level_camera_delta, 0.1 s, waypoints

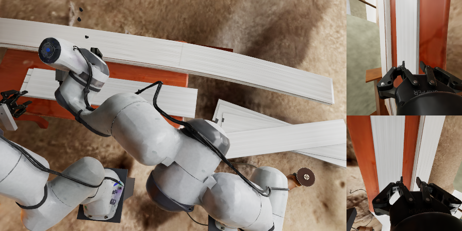R -315 731 431, 2 93 38, 10 -38 92, 48. L -744 884 358, 34 59 73, -10 80 -59, 55. Camera 948, 0 96 28, 100 0 0

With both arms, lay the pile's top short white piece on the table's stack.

R504513497500500500500 L520455494498500496499
